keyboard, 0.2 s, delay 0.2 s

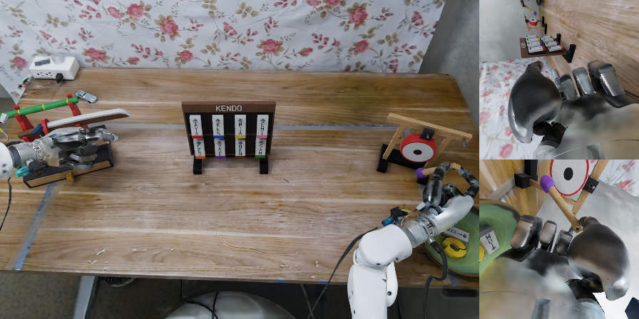R 489 694 466, 30 -33 89, -93 -29 21, 17, tips 32 -145 243, 32 -171 242, 29 -143 144, 51 -138 138, 63 -148 117. L -300 683 538, 100 7 -4, -3 78 63, 27, tips -44 150 229, -41 187 228, -14 157 133, 6 160 130, 24 168 117. Camera 877, 0 82 57, 100 0 0

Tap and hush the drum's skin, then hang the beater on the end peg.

R> d7 w9 k7 e1 l3 x17 L> z3
